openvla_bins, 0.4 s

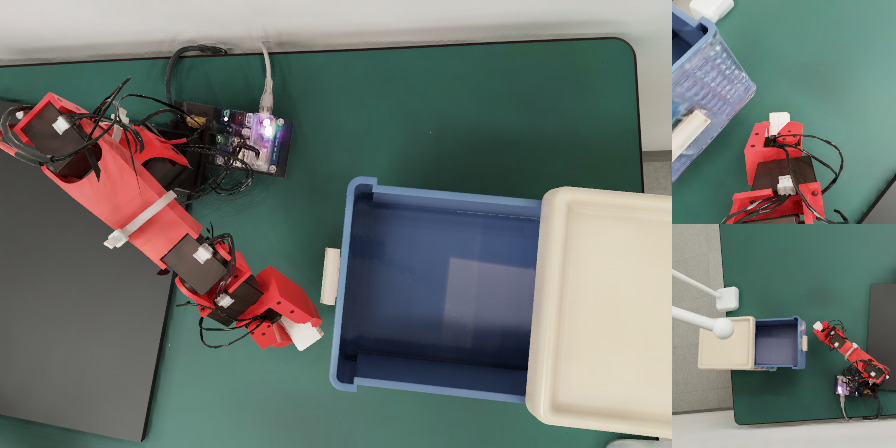R -34 81 376, 50 49 71, -80 57 17, 19. Camera 432, -5 -4 -100

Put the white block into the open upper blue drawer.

121 122 61 90 128 105 14
